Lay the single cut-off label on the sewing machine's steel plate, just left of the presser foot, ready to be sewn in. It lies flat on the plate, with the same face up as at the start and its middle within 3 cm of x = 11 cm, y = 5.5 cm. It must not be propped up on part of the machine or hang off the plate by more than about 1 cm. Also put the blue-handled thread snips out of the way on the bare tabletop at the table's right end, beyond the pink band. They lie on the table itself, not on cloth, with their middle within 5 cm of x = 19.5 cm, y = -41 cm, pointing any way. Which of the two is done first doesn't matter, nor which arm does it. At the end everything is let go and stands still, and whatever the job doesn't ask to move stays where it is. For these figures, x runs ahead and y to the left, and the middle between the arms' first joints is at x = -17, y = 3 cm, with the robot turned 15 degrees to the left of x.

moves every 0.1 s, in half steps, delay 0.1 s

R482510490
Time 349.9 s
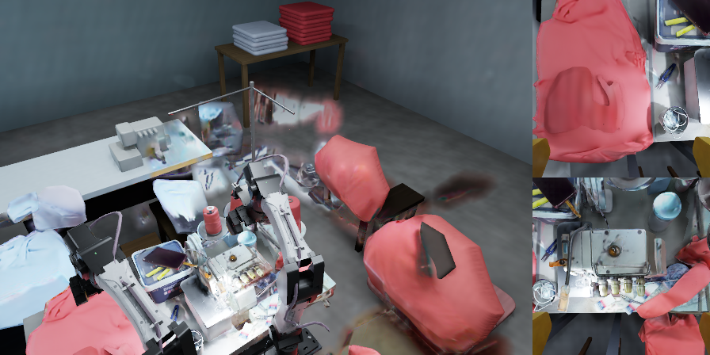C536 R490700463472588539582500558094 L401699405473586543584499555094

R463522480499502502500
R431540464498504504488
R415546451500512504488
R403560445497518505484
R399570447497526505489
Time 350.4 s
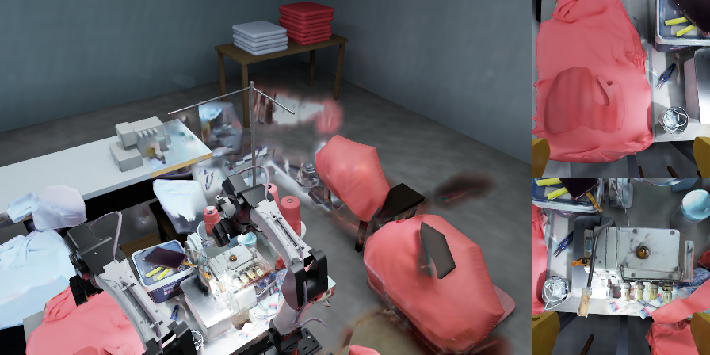C536 R473709455470589535578501563078 L401699405473586543584499555094

R401582453497532505485
R399588459498534504490
R404602468497538501487
R405610473500540500491
R415612481502540501490
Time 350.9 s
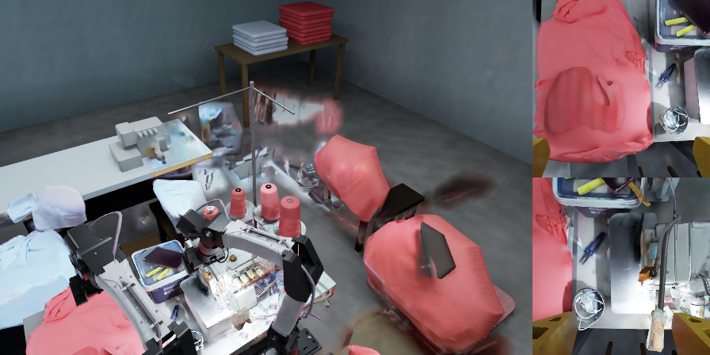C536 R449730444473589536583503556055 L401699405473586543584499555094

R421610486502540501493
R432606495504538500492
R436606499506538501495
R443612505507538499493
R445618509509538500495
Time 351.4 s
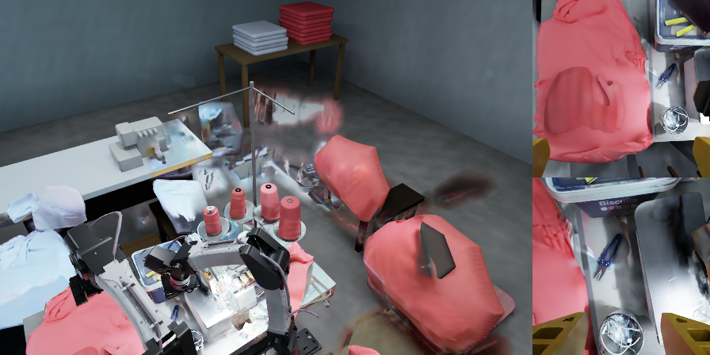C536 R431757441482589542592500538042 L401699405473586543584499555094

R447628519511540501495
R444630527514542503500
R450616534516542504500
R449600538519538508500
R458566536518532510500
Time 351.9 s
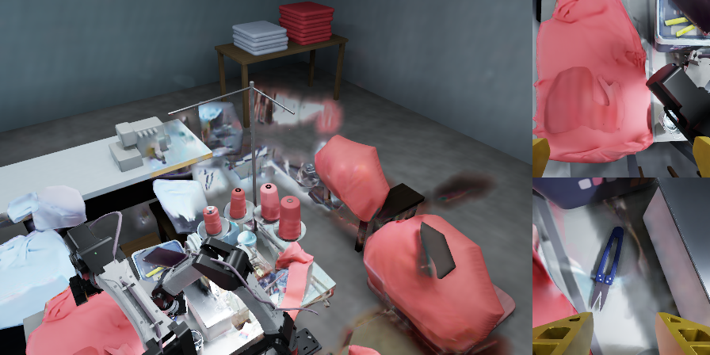C536 R424785444495587548598495520038 L401699405473586543584499555094

R465544531518526510500
R473514524515518510500
R476496519512512511500
R479486514509508509500
R478486511507506508500
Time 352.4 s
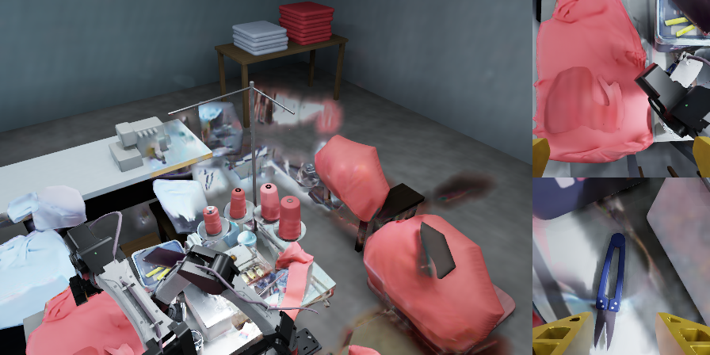C536 R422792447499585552599495510038 L401699405473586543584499555094

R479486509507504508500
R481488510508504507500
R485492507506504506500
R489496503
hold
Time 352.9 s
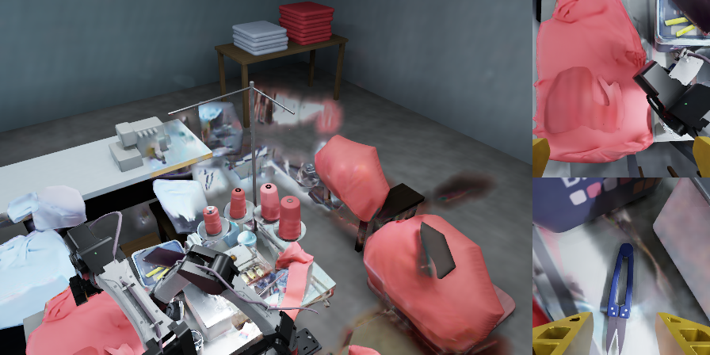C536 R420790448497583555600498508038 L401699405473586543584499555094

hold
hold
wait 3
R498520508
R496540516
R500560521
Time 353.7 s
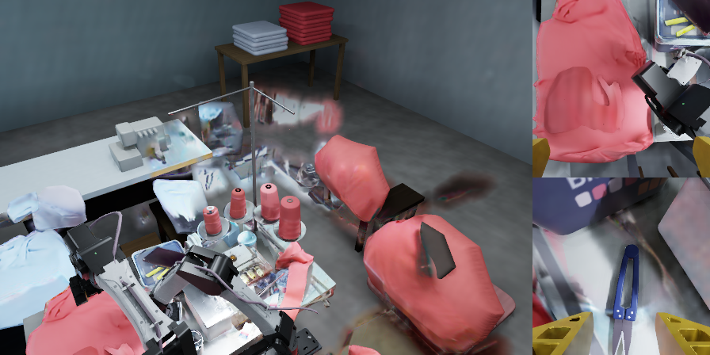C536 R418794448495583556600501508038 L401699405473586543584499555094

R506570522498498495500
R509558521498498495500
R508544518498498495500
R505522512
R501508510
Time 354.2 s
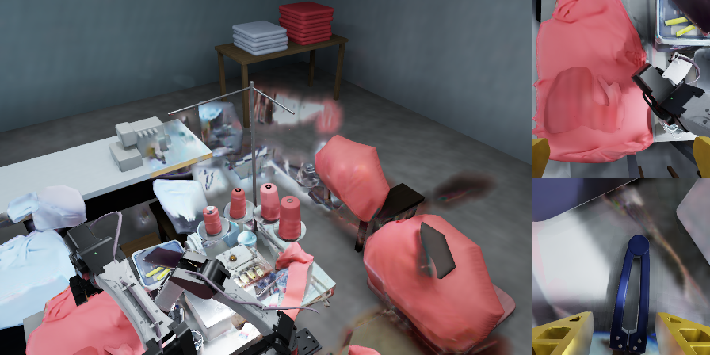C536 R418804450496583556600499508038 L401699405473586543584499555094

R504500509497498496471
R504500509498498499471
R507502508497500496487
R510502508497500496492
R509502505497500496492
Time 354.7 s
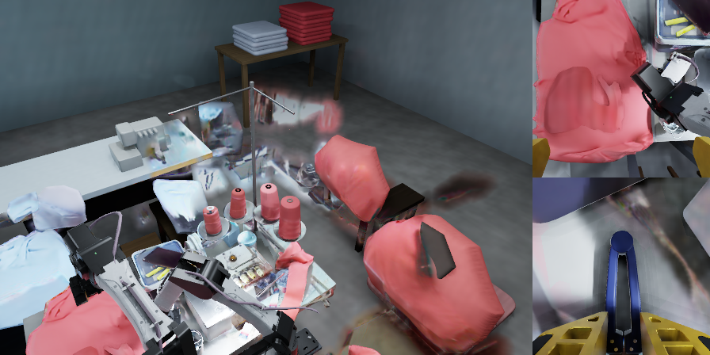C536 R418804451496583556600499508018 L401699405473586543584499555094

R506502501496498498492
R503488495
R503472490
R499452490
R495430488
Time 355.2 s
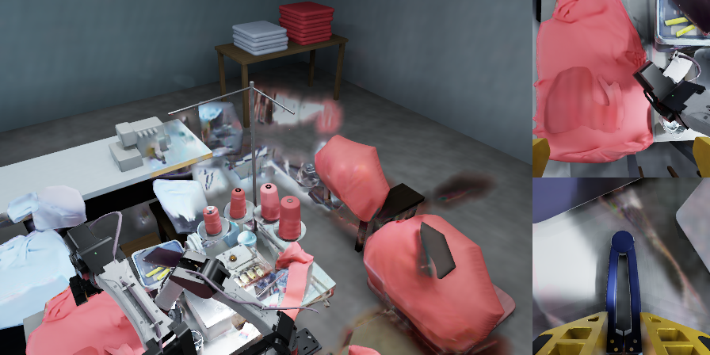C536 R420804451500584554599494509018 L401699405473586543584499555094

R484432491502500508490
R477440496504502514490
R480458498503502511490
R486466497503502511490
R483466498503502511490
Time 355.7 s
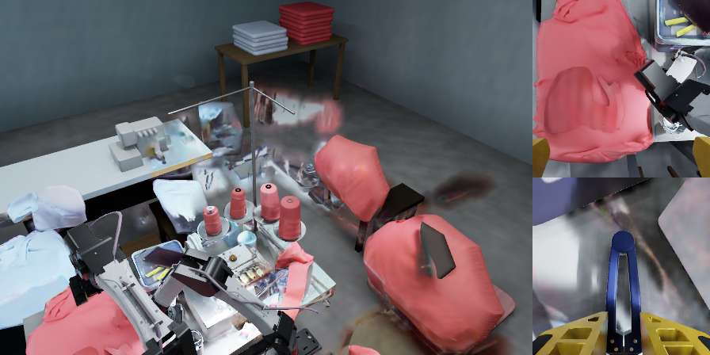C536 R421800450501584554599493509018 L401699405473586543584499555094

R483466498503502511490
R486468497504502509490
R490478497503500506490
R496490498
hold
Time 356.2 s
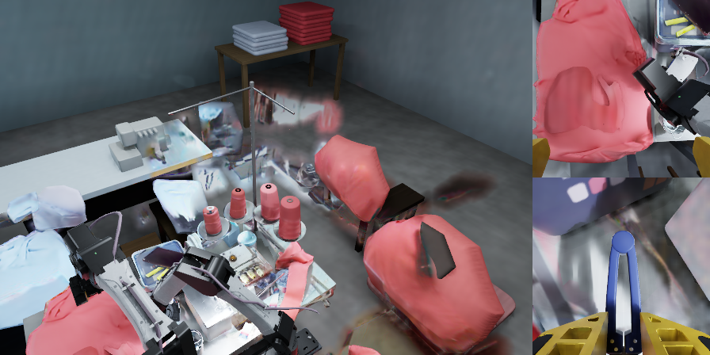C536 R418795450497583555600498509018 L401699405473586543584499555094

R506504501
R506504501
R506504501
R504502500
hold
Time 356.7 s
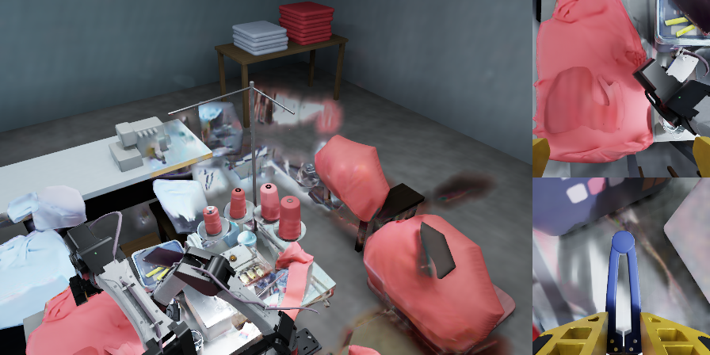C536 R418796450497583555600498508018 L401699405473586543584499555094

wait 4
R504482493
R509464487497498501490
R516436475496496500490
R519416465495496502490
R529410443491496504490
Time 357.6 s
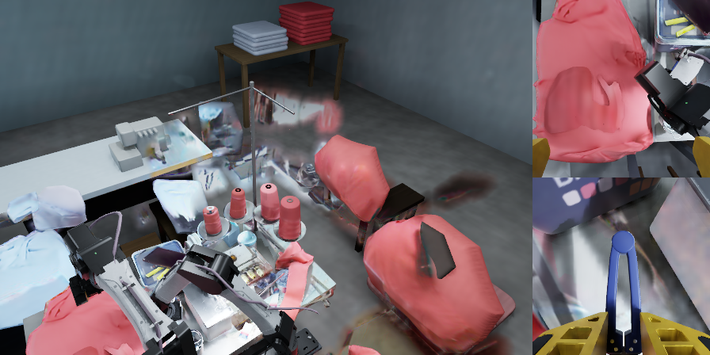C536 R422787447498583555599496510018 L401699405473586543584499555094

R539414428488498505490
R560434403483500507490
R574450385478502506490
R588478373475504504490
R592498370472508505490
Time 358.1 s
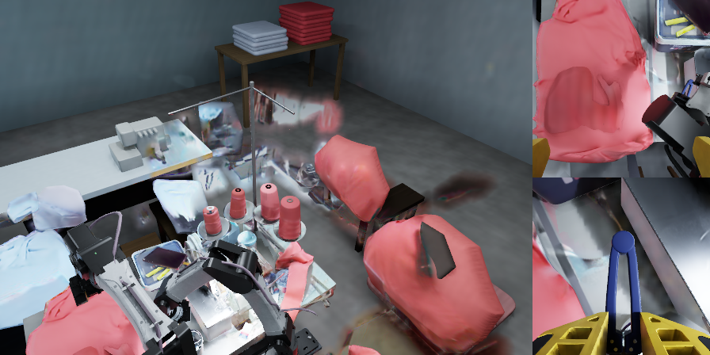C536 R435771428494587549599499514018 L401699405473586543584499555094

R596516386473512503490
R598524403471516503490
R596528429472518501490
R594530444472518501490
R600538463473520499490 L508510498495510504500
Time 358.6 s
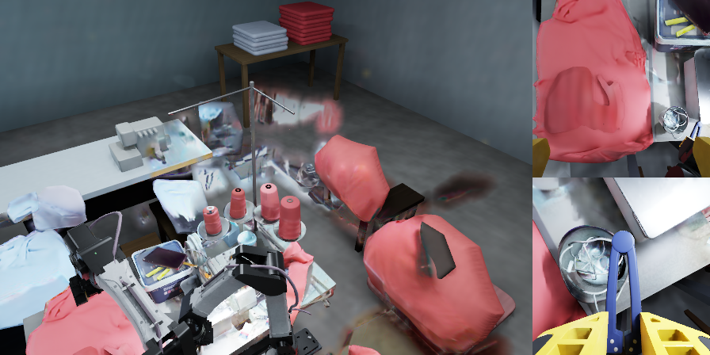C536 R455773411494593537600503509018 L401699405473586543584499555094

R606542473472520496490 L516520495492522511500
R601546491472520496490 L532536492484544521500
R597546503472520496490 L547540489480562532500
R597542519475518496490 L561550488474580543500
R598538524477514492490 L567560486470590547500
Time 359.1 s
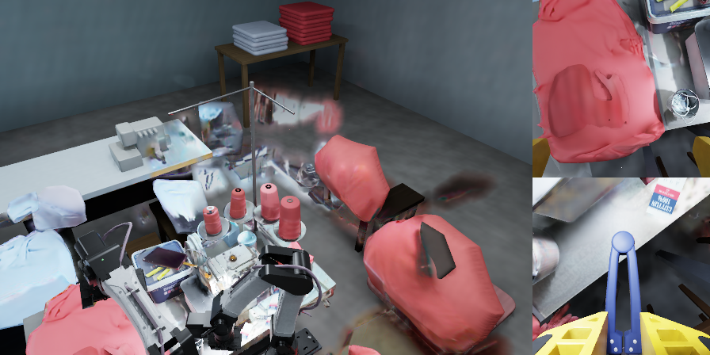C536 R477781412498597526600504494018 L408708404476588540595512530094

R594532528481508492490 L570570484466596550500
R589526533483504493490 L570576484463598551500
R584518539488500493490 L575580488462598552500
R582514542489494494490 L577584492462596552500
R579508548494490494490 L583590495463592551500
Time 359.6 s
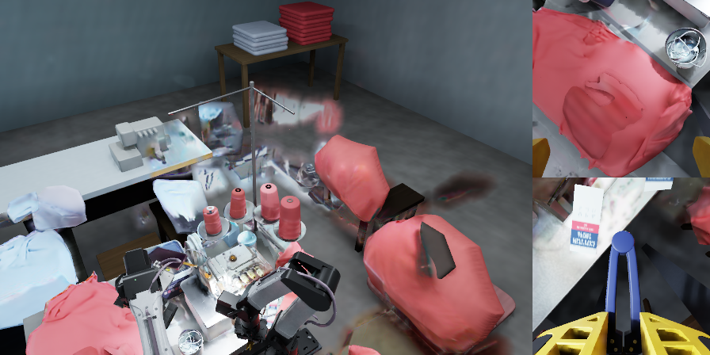C536 R496785422503598521598502478018 L427726402478591536584536460094

R579504552495486493490 L585594499466586550500
R578498561499480493490 L590594506468574546500
R581494569501478494490 L591592513472562544500
R587492579504476493490 L593588526477544538500
R588492589506474494490 L595590531483528532500
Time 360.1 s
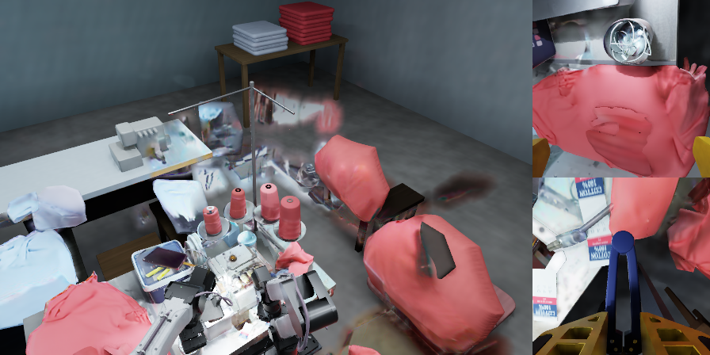C536 R515784438508596527595500470018 L450748404472592526535535413094

R586488609507474495490 L594586537488514526500
R585486624511474497490 L593580542491508520500
R586486634517476498490 L583570548493508517500
R586492634519480499490 L583554561499512511500
R583500636518482501490 L573548563497518510500
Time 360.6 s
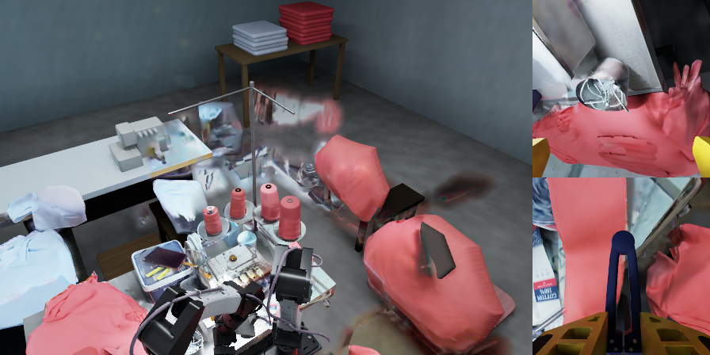C536 R537782462515592537596496472018 L468767411461590517517526405094

R582508638520486502490 L568548560493522508500
R577532635520488502490 L562550561490530510500
R571556628519490503490 L560554565485536510500
R549584598512490507490 L555556566484542509500
R530596574508492507490 L549556565482546508500
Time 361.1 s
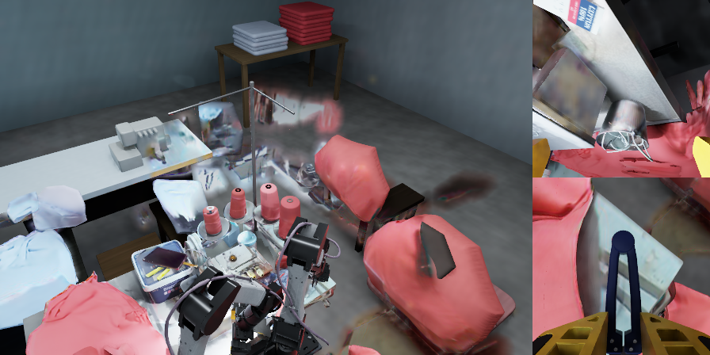C536 R556790490518584551596496473018 L480782423458589514498515401094

R512590545502492508490 L540554568479552509500
R503580531500492509490 L536556572476556510500
R499556522502494508490 L528548565477552508500
R499538518502494508490 L516540559480546507500
R498524512501494507490 L507520541487532502500
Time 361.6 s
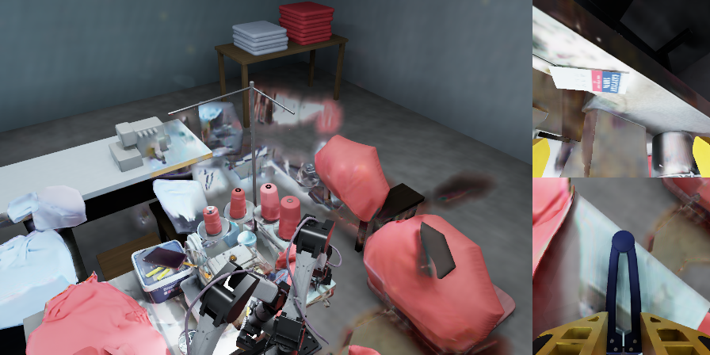C536 R557801493517584552596496474018 L485793432457589513470500404094

R498518512501494507490 L505508528495520502500
R498516512501494507490 L506500519498510499500
R497518510501496507490 L507500517
R497518510501496507490 L507500517
R495516504501496507490 L507500517
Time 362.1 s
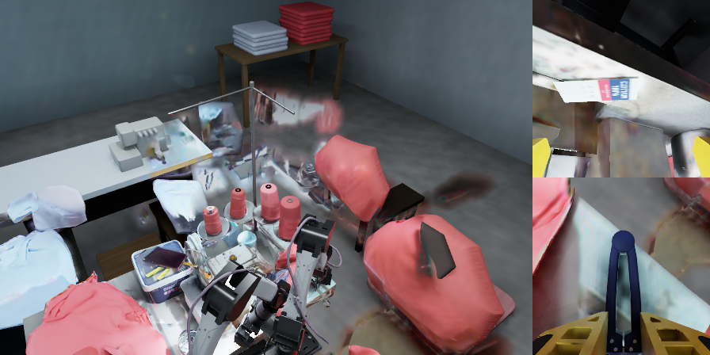C536 R557802495516584552597498475018 L486794434458590514463497407094

R498508504 L505500512
R498502504 L502502505
hold
hold
hold
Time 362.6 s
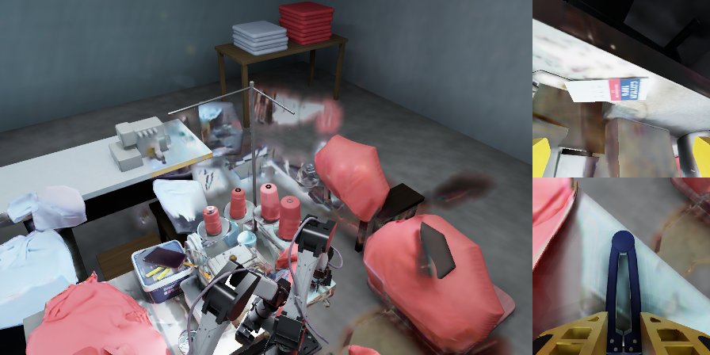C536 R557803495513584553597500476018 L486794435458590515462498407094

hold
hold
R502500501500500500519
R500500500498500499519
R501500498498500499514
hold
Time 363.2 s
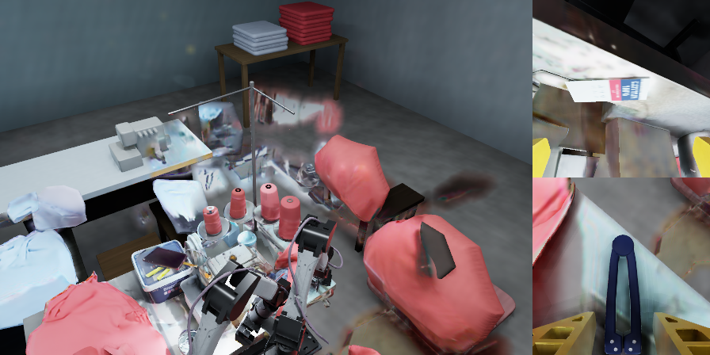C536 R557803495513584553597500476036 L486794436459590515462498407094

hold
hold
R500482496
R500460496
R507418492
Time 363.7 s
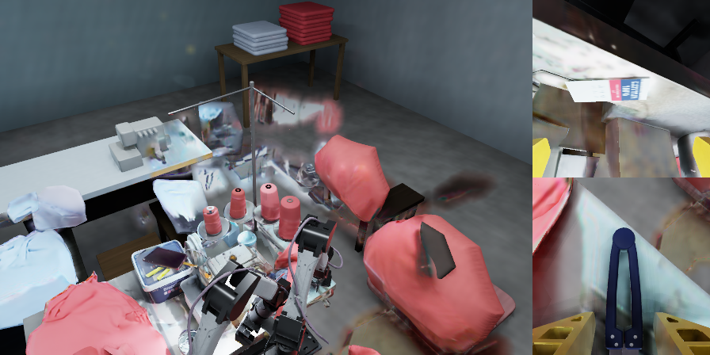C536 R555803493511587548597501477036 L486794436459590515462498407094

R516374495510500494500
R528358479513500493500
R527370455509500496500
R520406443
R513430448
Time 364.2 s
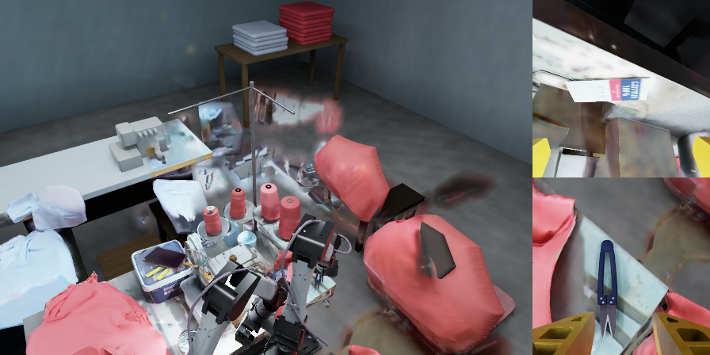C536 R562780487514585551597499474036 L486794436459590515462498407094

R502462467
R493482480
R488494489
R488496489
R490494490
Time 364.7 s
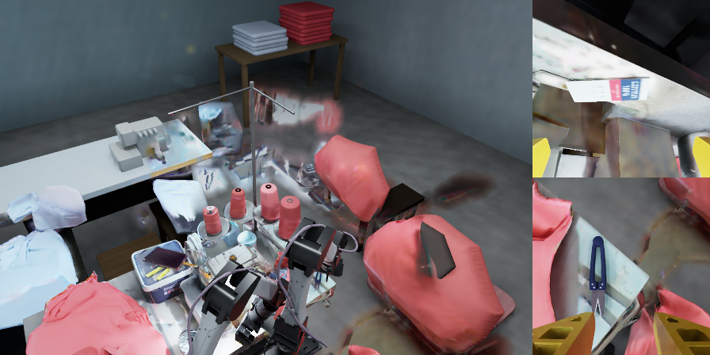C536 R563777485514584552597499476036 L486794436459590515462498407094

R490494490
R493494492
R496494495
hold
hold
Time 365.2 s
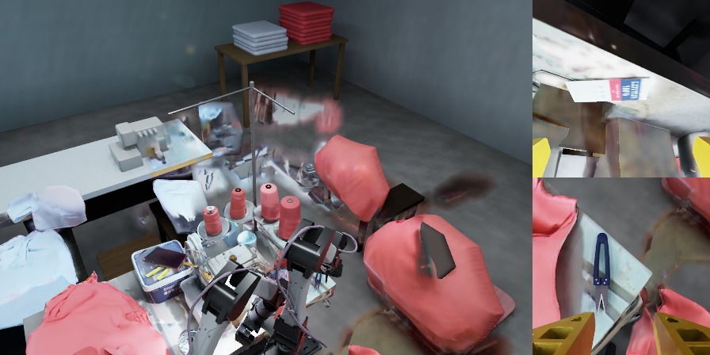C536 R561776484513584553597500476036 L486794436459590515462498407094

hold
hold
L496518507502500501500
L493536512504500502500
L487552511
L485556507502500505500
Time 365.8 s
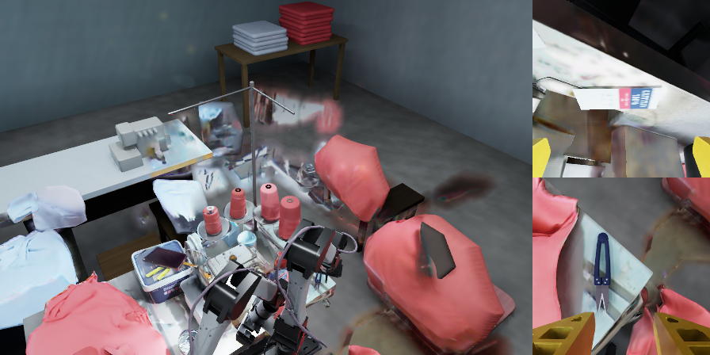C536 R561776484513584553597500476036 L486799437460590516463500407094

L486544504502500505500
L488534500501502507500
L489524499501502507500
L491520500501502507500
L494516499
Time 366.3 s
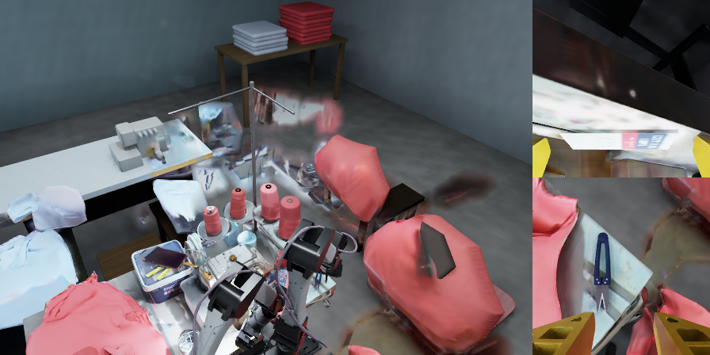C536 R561776484513584553597500476036 L485806438459590517464501407094

L493520496
L493520496
L494520494
L493520492496502503495
L494522490496502503495
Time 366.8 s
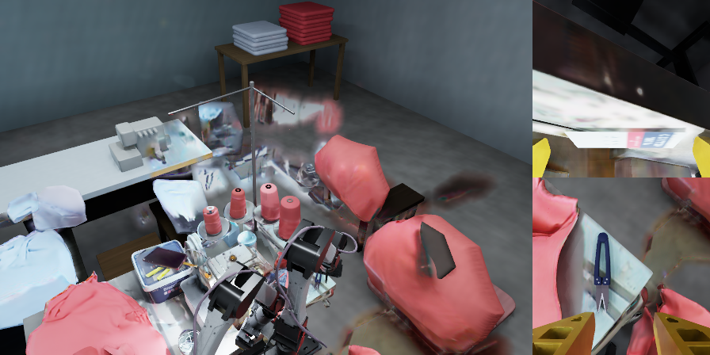C536 R561776484513584553597500476036 L485805439458589518463502407093

L494520490496500503495
L494520490496500503495
L494520490496500503495
L494520490496500503495
L495518488497500501495
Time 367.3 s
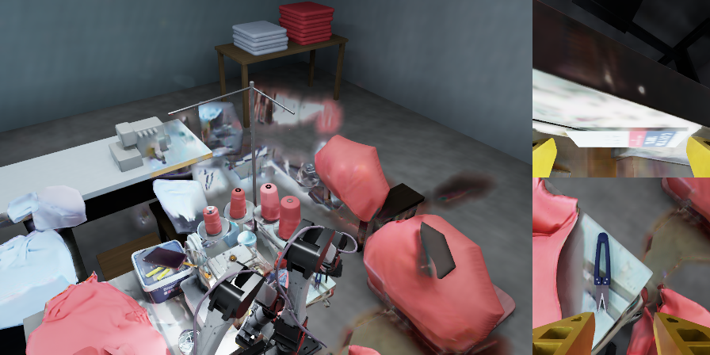C536 R561776484513584553597500476036 L485805440457588519462502407084

L495518488496500500495
L496520486496498500495
L496520486496498500495
L497520485496498500495
L497520485494498499495
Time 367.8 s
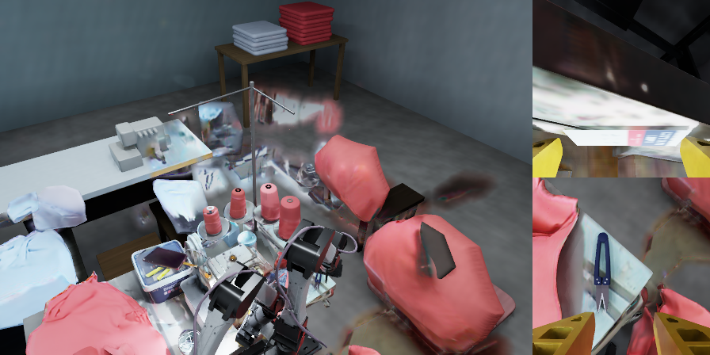C536 R561776484513584553597500476036 L485805440457588520462502408076

L497520485494498499495
L499520486494498499495
L499520486495498497495
L500518487495498497495
L500520487495498497495
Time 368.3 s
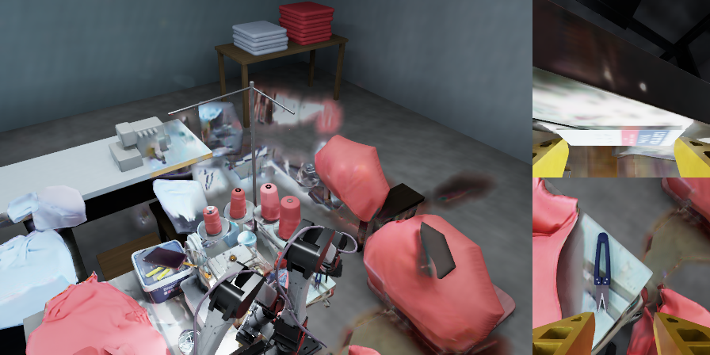C536 R561776484513584553597500476036 L484805440456588520462502408068

L501520485495498497495
L501520485493498496500
L501520482493498496500
L502520483493498496500
L502520483493498496500
L501510482493498496500
L500498479493498496500
L499480477493498496500
L499462472493498496500
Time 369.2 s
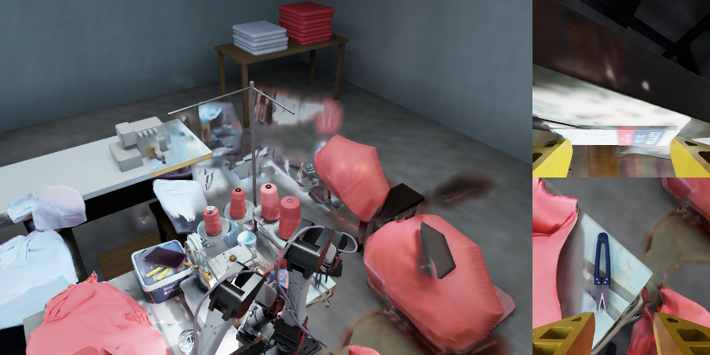C536 R561776484513584553597500476036 L484805440456587520462502408064

L501448473494498494500
L502436476497498494500
L509438491503500495500
L510448499506500494500
L506460497
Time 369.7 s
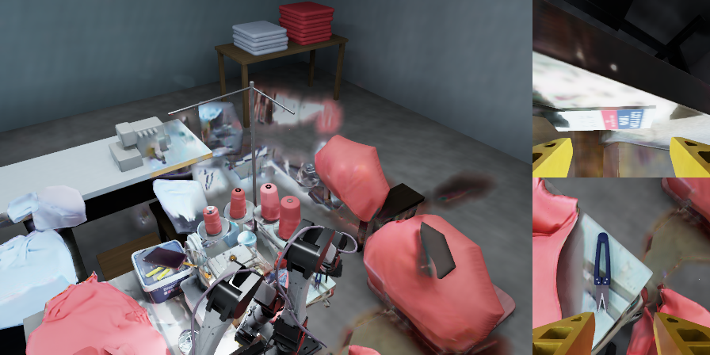C536 R561776484513584553597500476036 L483802437456588516463499407064

L505464496
L505462498
L505462498
L506468501
L504478500
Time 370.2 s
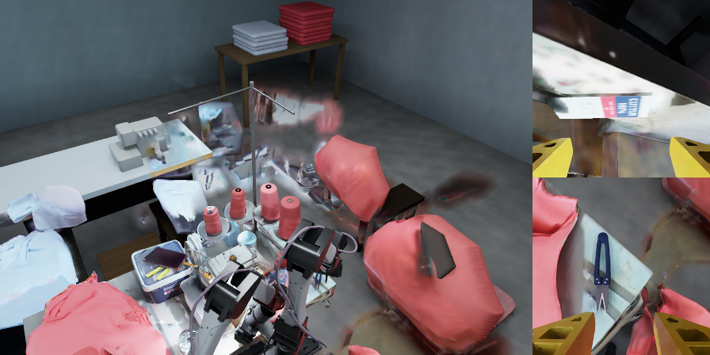C536 R561776484513584553597500476036 L484798437457589517463501407064

L501492498
L500498496
hold
hold
hold
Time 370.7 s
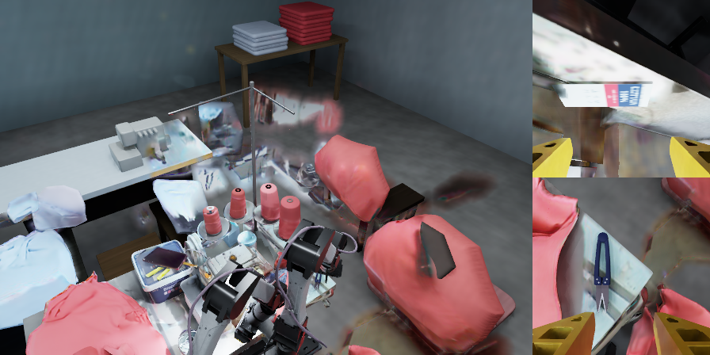C536 R561776484513584553597500476036 L483797437457589517463501407064

hold
L506508506497500505523
L512516511494500511523
L516532520498498508512
L511556522
L496562507499498506500
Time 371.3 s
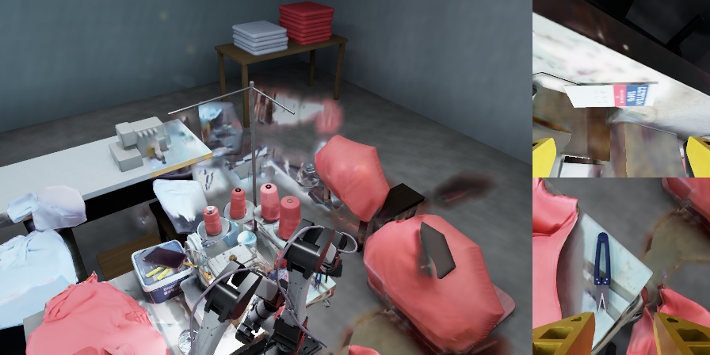C536 R561776484513584553597500476036 L485799437455588514464497407086

L494560506
L497548510
L497542510
L497538510
L499538511
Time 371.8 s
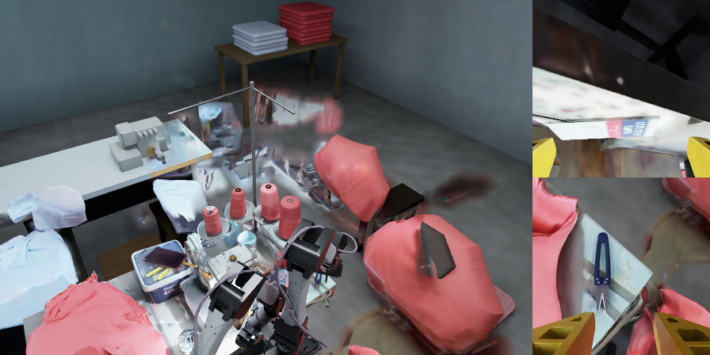C536 R561776484513584553597500476036 L485804437455588514464496407086

L499532511
L499528511
L497524510500500504495
L499524511500500504495
L499526511501500503495
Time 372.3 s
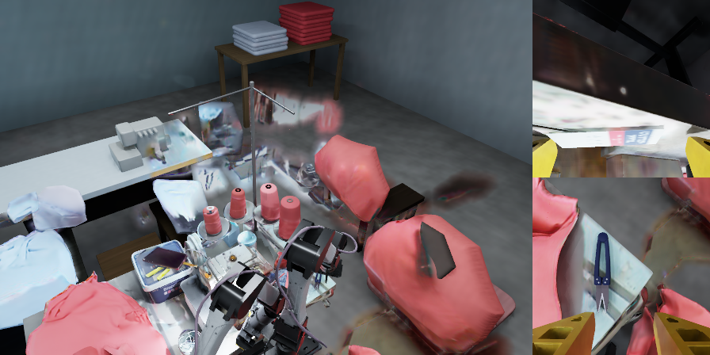C536 R561776484513584553597500476036 L485805438455588514465497407082

L498526508501500503495
L493522501500500504495
L493518496496500503495
L495518497496500503495
L496516495497500501495
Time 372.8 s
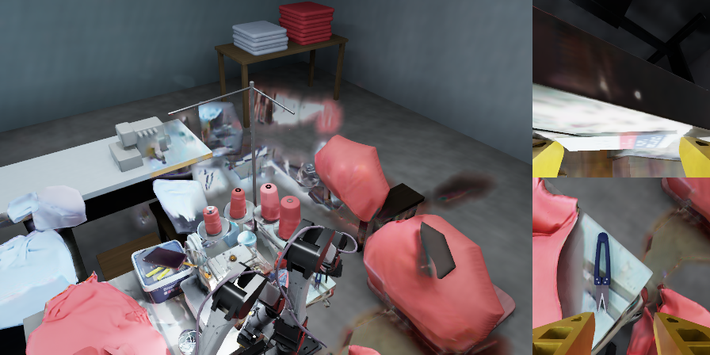C536 R561776484513584553597500476036 L485806439452587516464497407073

L497516496498500499495
L497516494496500498495
L497516494496498498495
L498516492496498498495
L499516493496498498495
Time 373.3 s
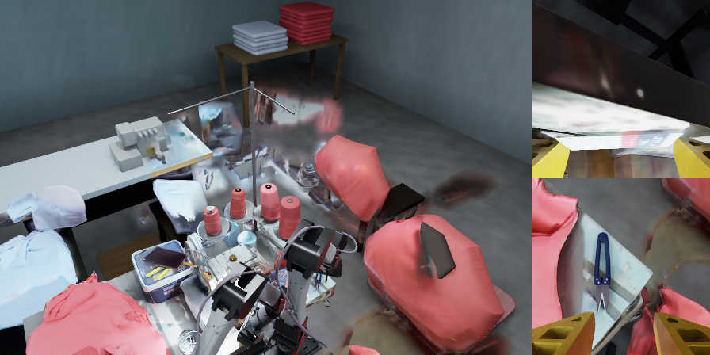C536 R561776484513584553597500476036 L485806439452586516464497407068

L499516493
L500516491
L500506488496498498508
L500496488
L498478483
L500458479
